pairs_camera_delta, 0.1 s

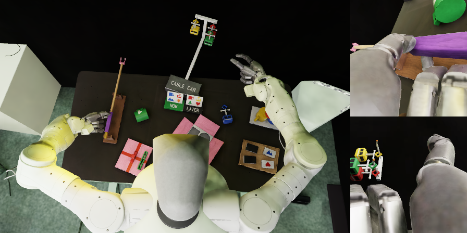R 268 -250 1191, -88 -43 21, -37 33 -87, 95, tips -45 -43 203, -47 -153 202, -15 -76 100, 4 -80 92, 22 -87 79. L -326 -8 1302, 91 -33 25, -11 39 91, 17, tips -31 91 192, -31 116 192, -12 79 98, 5 80 91, 25 86 80. Camera 1310, -1 -34 -94

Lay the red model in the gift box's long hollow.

R: position x=+0 y=+0 z=+0 rotation rx=-0.1 ry=+0.0 rz=+0.1 | L: position x=+26 y=-14 z=-1 rotation rx=+0.0 ry=-0.5 rz=+0.7 grip=-17 thumb thumb_x=+0 thumb_y=+0 thumb_z=+0
